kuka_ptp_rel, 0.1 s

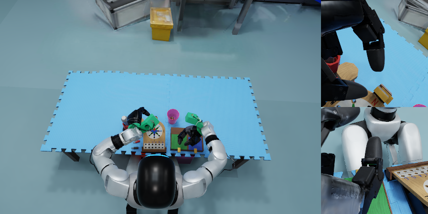R joints -47 -51 60 34 34 22 66, 238 -130 151, -85 53 -2, 41 64 -65, 32, tips 5 66 126, 2 107 120, -42 46 51. L joints -48 41 -48 -16 -56 62 59, 360 47 186, 33 -64 -70, -94 -23 -23, 26, tips -5 -71 128, -6 -105 123, -46 -48 60. Camera -132 -2 1105, 52 -1 -85, 1 -100 2

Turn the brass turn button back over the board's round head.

R: PTP_REL {A1 -0.09, A2 0.13, A3 0.02, A4 -0.01, A5 -0.02, A6 0.10, A7 -0.06}
R: GRIP(39.4)
L: PTP_REL {A1 -0.50, A2 -1.41, A3 -2.15, A4 -0.49, A5 1.94, A6 1.60, A7 2.77}
L: GRIP(32.6)
